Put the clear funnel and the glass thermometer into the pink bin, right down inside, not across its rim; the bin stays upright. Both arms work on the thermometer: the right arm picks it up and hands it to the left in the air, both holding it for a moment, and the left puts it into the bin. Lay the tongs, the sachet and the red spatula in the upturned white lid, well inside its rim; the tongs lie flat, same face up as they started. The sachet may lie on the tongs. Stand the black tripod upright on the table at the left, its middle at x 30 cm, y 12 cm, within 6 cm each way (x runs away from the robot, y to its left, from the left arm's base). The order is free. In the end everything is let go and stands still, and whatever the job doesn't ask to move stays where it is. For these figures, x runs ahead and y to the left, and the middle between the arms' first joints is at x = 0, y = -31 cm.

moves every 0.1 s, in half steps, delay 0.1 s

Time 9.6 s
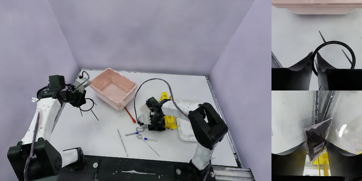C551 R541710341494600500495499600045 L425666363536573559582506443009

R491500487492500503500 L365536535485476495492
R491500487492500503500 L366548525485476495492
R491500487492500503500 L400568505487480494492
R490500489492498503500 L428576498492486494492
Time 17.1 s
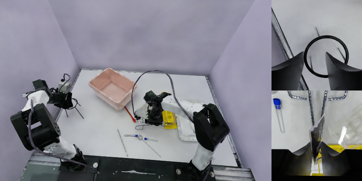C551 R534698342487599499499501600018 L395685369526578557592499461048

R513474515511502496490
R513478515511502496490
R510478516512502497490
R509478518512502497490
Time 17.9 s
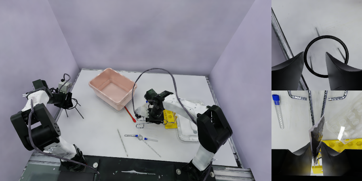C551 R535695343488599503500497600018 L395685369526578557592499461048

R502502505
hold
hold
hold
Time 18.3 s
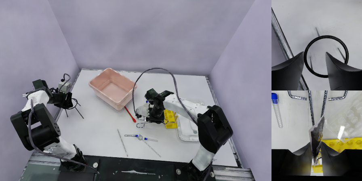C551 R536695343489599503500497600018 L395685369526578557592499461048

hold
hold
hold
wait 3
R492500479 L488486503
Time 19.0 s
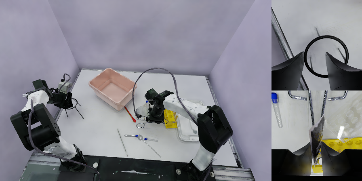C551 R536695343489599503500497600018 L396685369526578557592499461048

R489500455 L475474506
R484492426500506500490 L470440499
R487484398498512499490 L469408496
R500456385496534498490 L518398486498520499500
R519432383494556499490 L570402474495538497500
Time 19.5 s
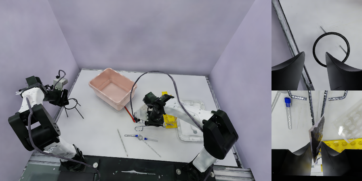C551 R533692336486599506499494600018 L391676369523578559593501463048

R571430412493576497490 L629416462490558497500
R615442440489588495490 L665422457492570498500
R655464477486590491490 L686438454492576498494
R680482500485592490490 L684454449494576499494
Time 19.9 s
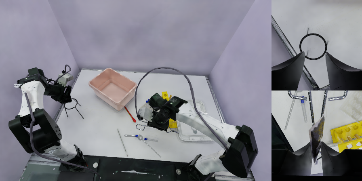C551 R539678327483598513529492595018 L406664366534580549582500443048

R681494511483584490490 L681474447494574499493
R672500516484576492490 L675488449493572501500
R662502522485570495490 L672500447495570502500
R655500532488566497490 L667512447492568503500
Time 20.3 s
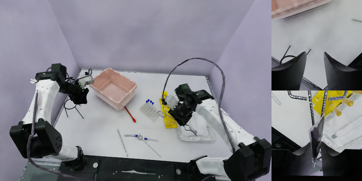C551 R567674333492598517570494571018 L435659359549581532554500416041

R644508547492566498490 L660524444492566507500
R633520555493566501490 L657528446494564508500
R596558559493568501490 L651538444495562511494
R562584570496570503490 L649546449496560509494
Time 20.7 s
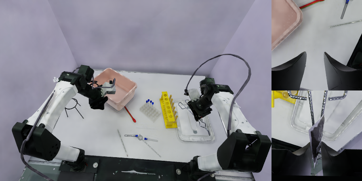C551 R591674340498599516591495540018 L462661350555583510518500402040

R518618569499566502490 L644562449495560511493
R489640564502562501490 L643572447497560512500
R485640541502548501490 L635582441499560511495
R484630524501532498490 L630588433503562508500
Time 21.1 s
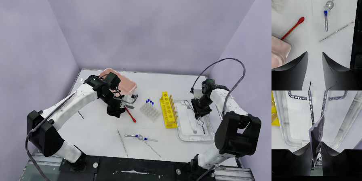C551 R595689349502599514599496513018 L484668339551586490484498401033

R490598517503520499490 L619596428505562507500
R494574513504512497490 L615602427506564505500
R495550506503508499490 L607604429507560503500
R494536499501506498490 L601604433507556503500
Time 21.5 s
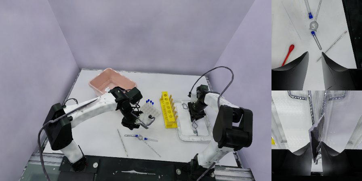C551 R595702351503599516600496504018 L502681326541588474454496411030

R493528492496506498490 L575590454508540502500
R493526488494506499490 L556574471507526499500
R492526485493504501534 L533548491505514498500
R490526484491504500534 L520528501504508497500
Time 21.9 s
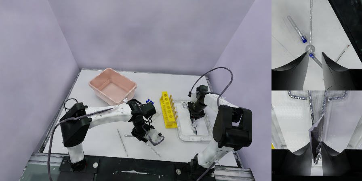C551 R595703353504598518600495503019 L513693317534589469437496422030

R490524484491502500531 L513520502503506499500
R491518487493502501500 L507518499502506501500
R496512489 L504518497501506503500
R496510489 L501518498501506503500
